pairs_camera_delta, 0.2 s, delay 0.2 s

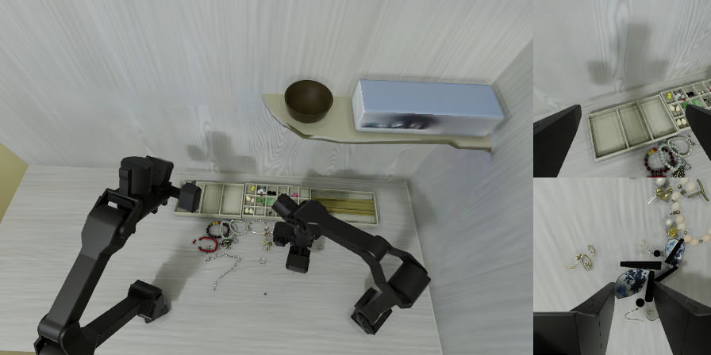R 105 215 948, 0 51 86, 24 -84 49, 29. L -229 2 785, 24 -35 91, 94 31 -14, 86. Camera 986, 2 -49 -87

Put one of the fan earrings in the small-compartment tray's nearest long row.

R: position x=+0 y=-7 z=+1 rotation rx=+0.5 ry=-0.1 rz=+0.1 grip=-6 | L: position x=+0 y=+0 z=+0 rotation rx=+0.0 ry=+0.1 rz=+0.0
